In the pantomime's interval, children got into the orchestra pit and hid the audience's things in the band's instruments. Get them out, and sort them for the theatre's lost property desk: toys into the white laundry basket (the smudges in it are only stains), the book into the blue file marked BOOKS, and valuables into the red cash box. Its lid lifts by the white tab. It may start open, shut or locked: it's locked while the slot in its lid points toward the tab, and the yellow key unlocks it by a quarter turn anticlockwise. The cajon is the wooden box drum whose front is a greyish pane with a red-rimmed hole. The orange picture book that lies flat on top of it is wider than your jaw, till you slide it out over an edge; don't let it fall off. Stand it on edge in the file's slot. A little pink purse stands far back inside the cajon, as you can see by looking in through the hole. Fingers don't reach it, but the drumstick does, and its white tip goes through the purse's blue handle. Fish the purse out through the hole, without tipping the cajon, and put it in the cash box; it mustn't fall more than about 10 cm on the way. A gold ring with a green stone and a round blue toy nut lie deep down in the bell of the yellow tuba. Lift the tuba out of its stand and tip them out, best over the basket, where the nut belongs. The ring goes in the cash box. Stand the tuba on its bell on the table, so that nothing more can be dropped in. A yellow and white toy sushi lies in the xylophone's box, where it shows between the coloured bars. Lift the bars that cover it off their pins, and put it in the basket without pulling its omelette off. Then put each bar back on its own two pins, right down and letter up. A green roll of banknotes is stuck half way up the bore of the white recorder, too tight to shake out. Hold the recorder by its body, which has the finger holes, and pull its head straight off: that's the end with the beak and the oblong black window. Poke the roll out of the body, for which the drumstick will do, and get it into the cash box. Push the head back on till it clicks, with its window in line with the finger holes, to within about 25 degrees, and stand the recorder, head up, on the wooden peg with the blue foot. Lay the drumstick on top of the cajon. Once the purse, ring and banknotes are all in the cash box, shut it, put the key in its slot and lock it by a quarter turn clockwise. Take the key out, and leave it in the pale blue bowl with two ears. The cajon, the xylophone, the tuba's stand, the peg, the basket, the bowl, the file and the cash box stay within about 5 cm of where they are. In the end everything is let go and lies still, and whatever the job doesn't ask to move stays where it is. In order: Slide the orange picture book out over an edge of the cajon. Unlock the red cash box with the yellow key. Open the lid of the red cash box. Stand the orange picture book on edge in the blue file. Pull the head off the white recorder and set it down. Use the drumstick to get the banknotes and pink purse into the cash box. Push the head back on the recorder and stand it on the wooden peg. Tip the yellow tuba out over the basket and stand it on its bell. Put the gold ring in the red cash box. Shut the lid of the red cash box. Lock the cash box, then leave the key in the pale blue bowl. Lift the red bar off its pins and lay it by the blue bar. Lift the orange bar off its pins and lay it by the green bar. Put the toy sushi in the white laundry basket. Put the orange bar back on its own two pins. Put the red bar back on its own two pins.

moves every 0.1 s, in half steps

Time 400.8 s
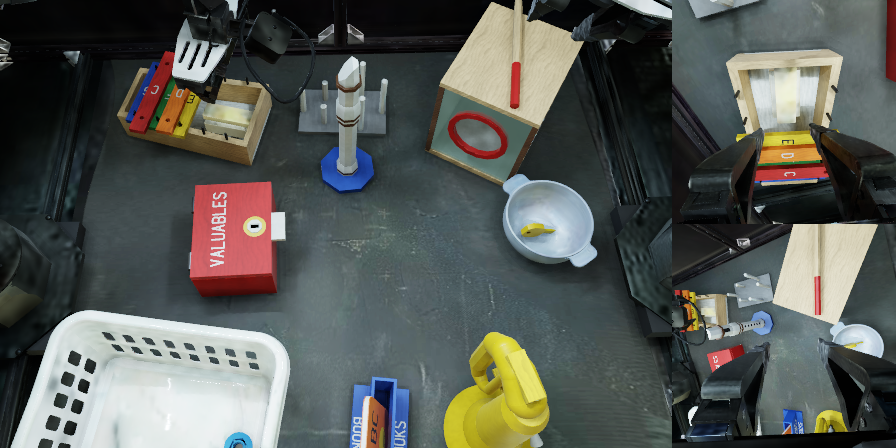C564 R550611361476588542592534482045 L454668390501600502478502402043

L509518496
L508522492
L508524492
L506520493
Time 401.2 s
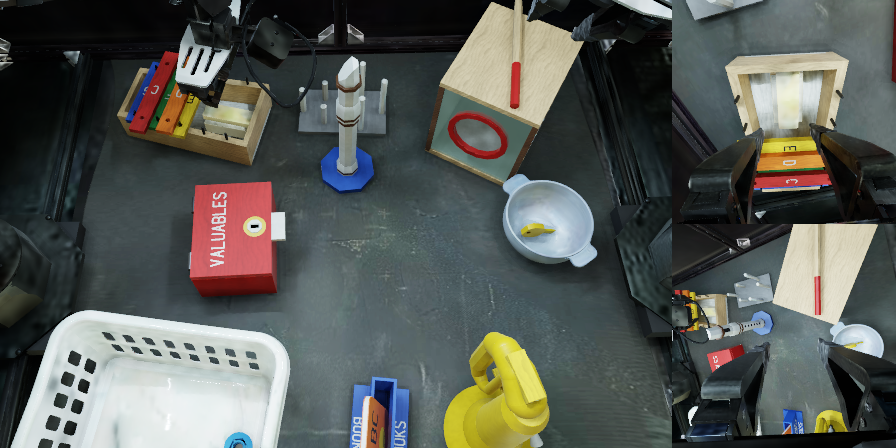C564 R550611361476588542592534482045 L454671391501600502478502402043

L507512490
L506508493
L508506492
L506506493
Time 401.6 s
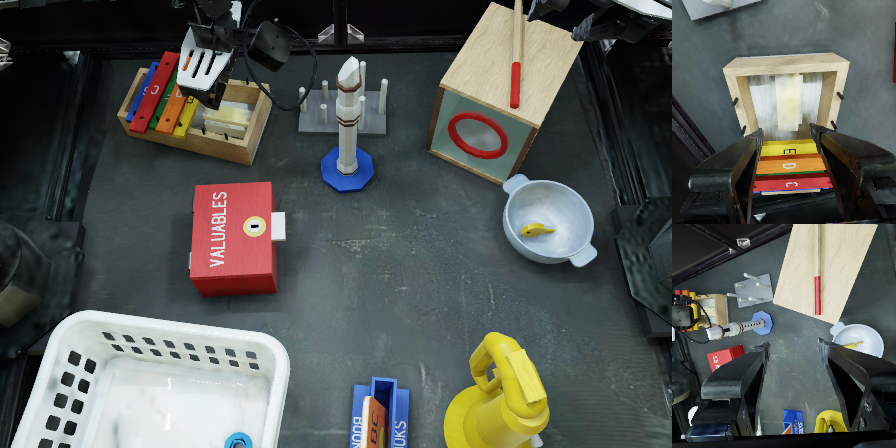C564 R550611361476588542592534482045 L454672390501600502478502403043

L506502493
L505500496
hold
hold
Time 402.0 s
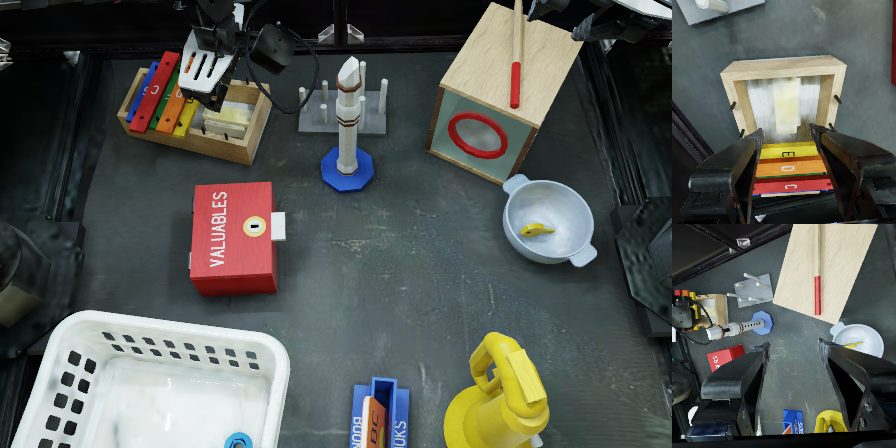C564 R550611361476588542592534482045 L455672390501600502477502403043

hold
L502504499
L503510501
L502516499
L500518500
L502518499
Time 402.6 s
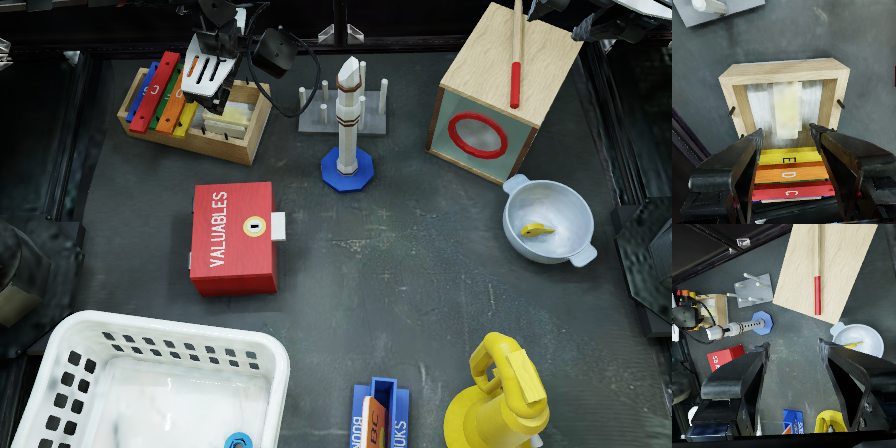C564 R550611361476588542592534482045 L455674390501600502477502403043

L502516499
L501514497
L499516498
L501518497
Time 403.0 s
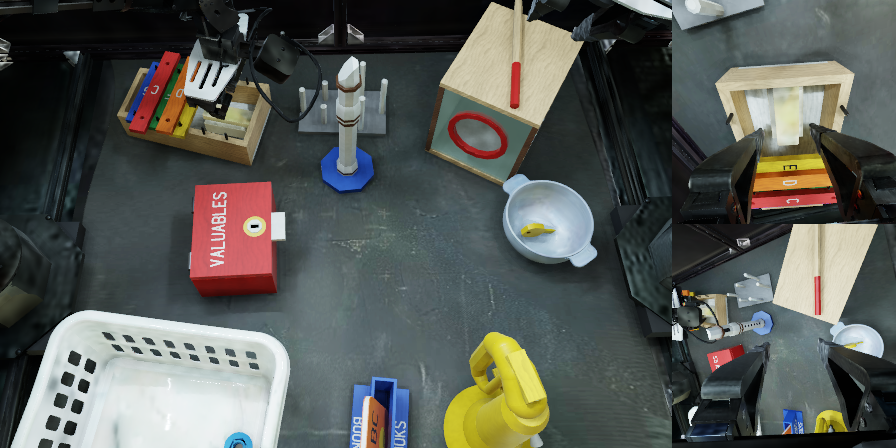C564 R550611361476588542592534482045 L455676390501600502477502403043

L500516500
L500516500
L498516501
L499514498
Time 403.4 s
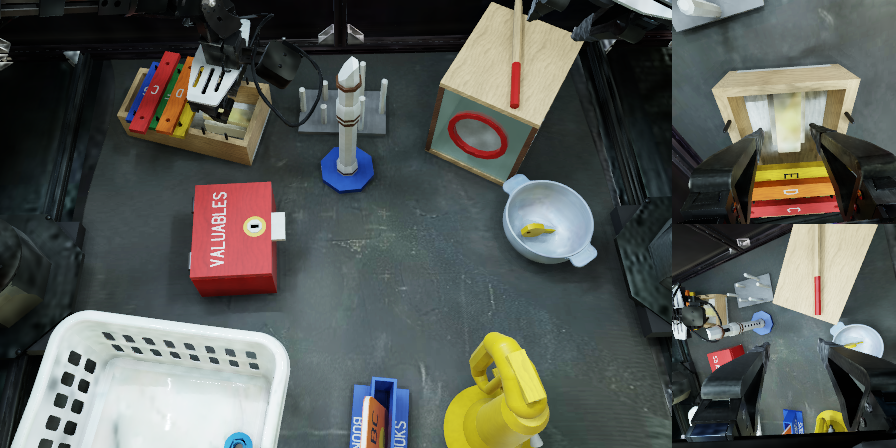C564 R550611361476588542592534482045 L456679390501600501477502403043

L499514498
L497516499
L497514499
L497516499
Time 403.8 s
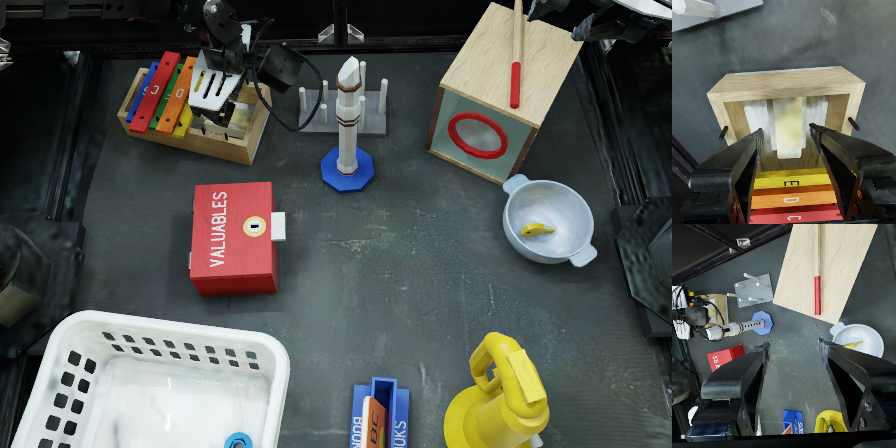C564 R550611361476588542592534482045 L456681390501600501477502403043

L497516499
L498514501
L498516501
L497518499
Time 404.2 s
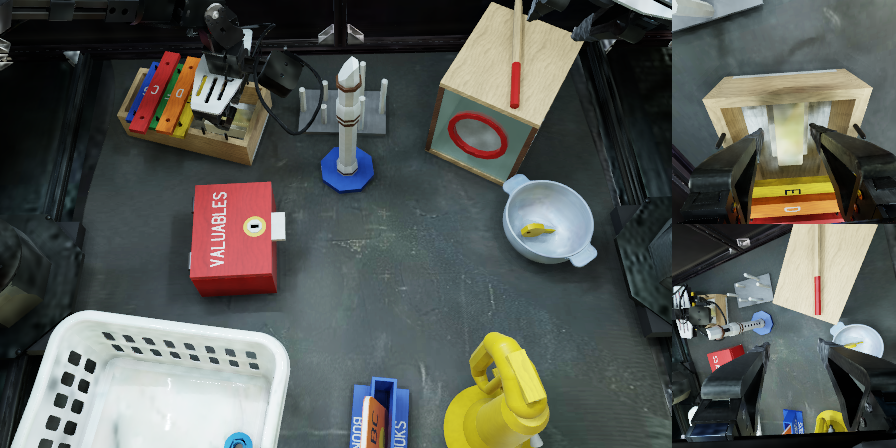C564 R550611361476588542592534482045 L456684390501600501477502403043

L496514500
L496514500
L496516502
L496514502
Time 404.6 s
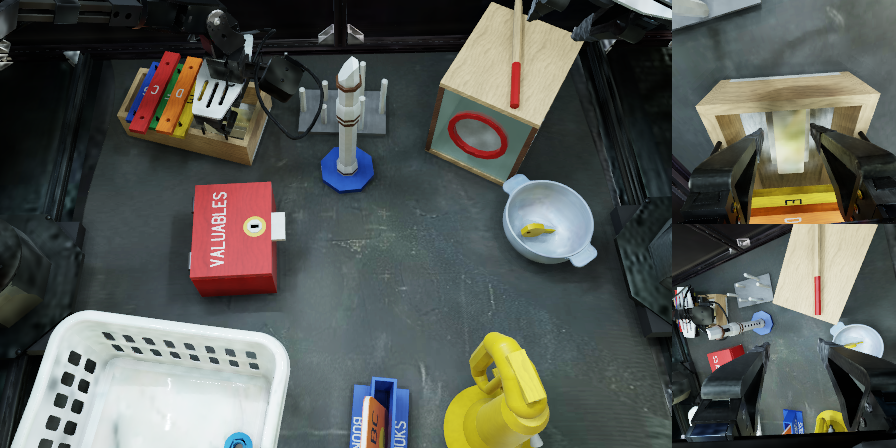C564 R550611361476588542592534482045 L456686390501600501477502403043

L496508502
L496504502
L496502500
L496502500
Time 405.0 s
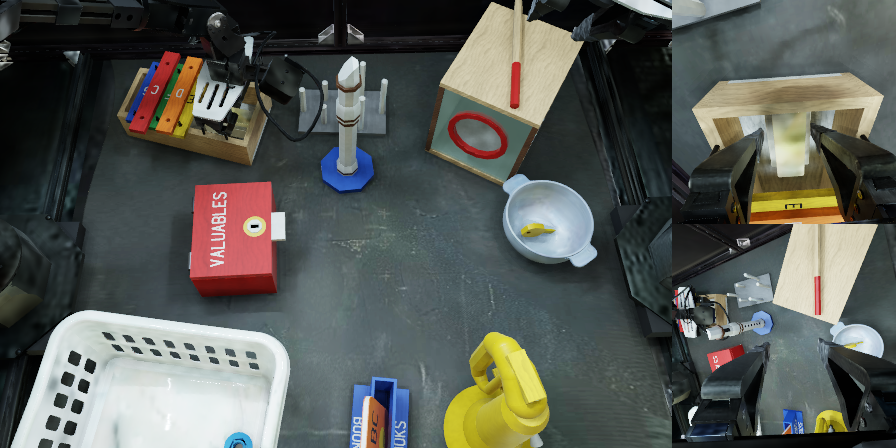C564 R550611361476588542592534482045 L456687390501600501477502403043

hold
hold
L499500503500500500460
L500500500500500500460
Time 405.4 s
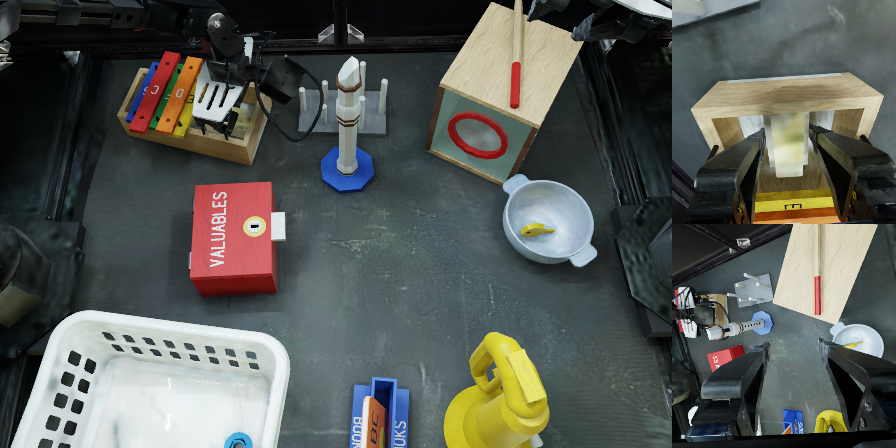C564 R550611361476588542592534482045 L456687390501600501477502403038

L498500501500500500463
L498500501500500500463
L498500501500500500463
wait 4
L500498500
L501494497
L500488500
L500484500
L503484501
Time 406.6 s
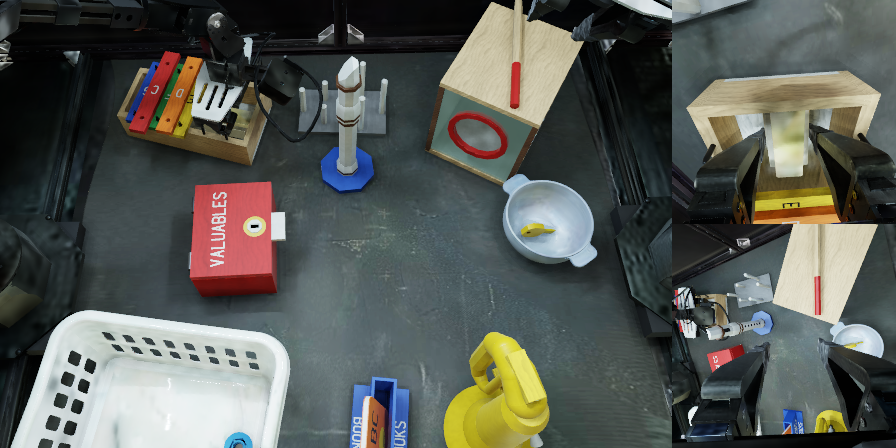C564 R550611361476588542592534482045 L455687389500600500477501403038

L503486503
L504486505
L505486506
L506486504
L506488504
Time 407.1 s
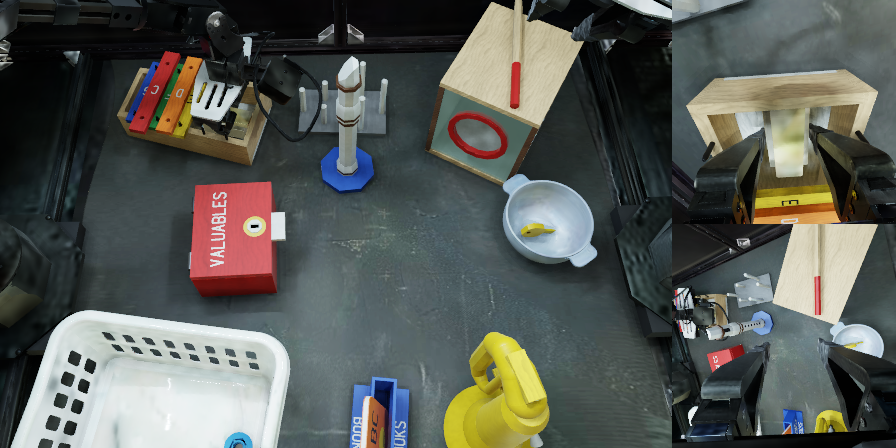C564 R550611361476588542592534482045 L455686389500600501477501403038

L504490505
L504492505
L503496503
L503498503
L503498503
L503498503
hold
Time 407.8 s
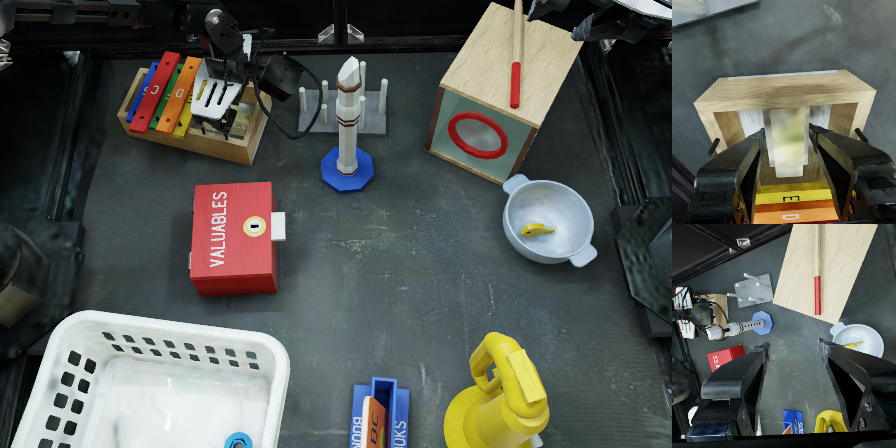C564 R550611361476588542592534482045 L456685389501600501477501403038

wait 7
L500496500
L499492498
L499484498
L500478500
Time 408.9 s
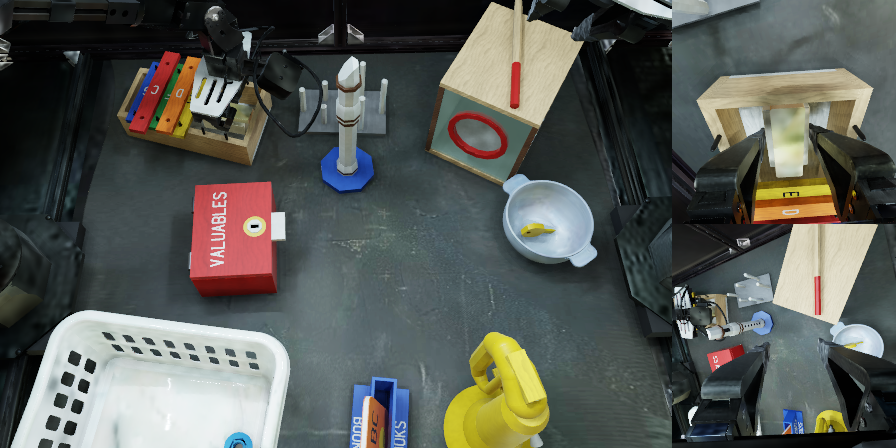C564 R550611361476588542592534482045 L455684389501600501477501403038

L503476501
L503474501
L500474500
L500474500
